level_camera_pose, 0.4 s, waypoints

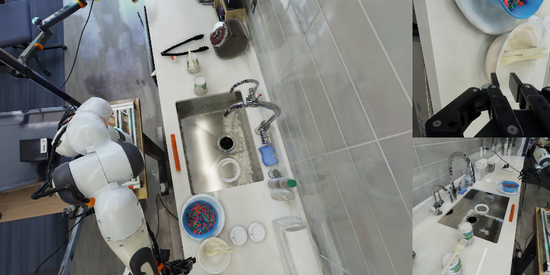R -67 978 -326, 67 73 11, 72 -68 13, 21. Camera 1244, 0 97 25, 100 0 0
R483744169567573511572432513021

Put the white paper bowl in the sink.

R484746167567573512572432512021
